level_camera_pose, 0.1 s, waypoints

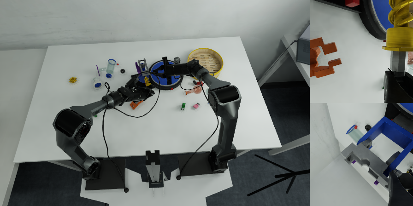R -5 784 598, -82 50 28, 20 71 -67, 16. L -30 815 484, 57 68 46, 68 -70 20, 10. Camera 924, -1 89 46, 100 1 0
R499696400418550528520571433016 L492704371557568546568430520010

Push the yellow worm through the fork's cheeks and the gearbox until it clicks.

R499696399418551527521570432000 L492704373558568545568430519000
